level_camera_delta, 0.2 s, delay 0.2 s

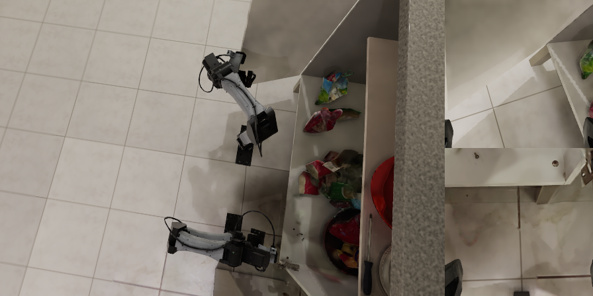R 176 1037 -258, 55 83 -9, -17 1 -98, 97. L 97 897 498, 59 63 50, 80 -41 -43, 98. Camera 1169, 0 98 18, 100 0 0

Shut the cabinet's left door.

R500500500500500500501 L419542562485508498501
